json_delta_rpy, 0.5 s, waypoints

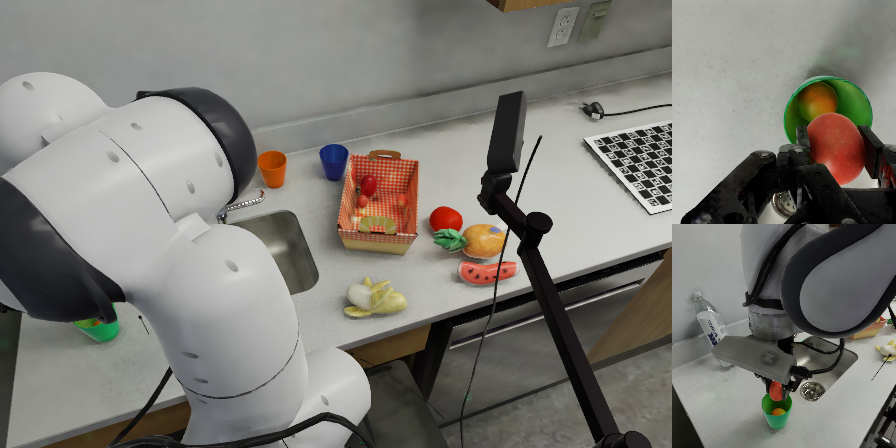R 444 262 123, -1 -1 -100, 96 27 -1, 40. Camera -202 0 881, 63 -24 -73, -36 -93 0

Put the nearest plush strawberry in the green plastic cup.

{"arm": {"position": {"x": -0.7, "y": 1.5, "z": -31.5}, "rotation": {"roll": 0.2, "pitch": -0.2, "yaw": 0.1}, "grip": 0.00}}
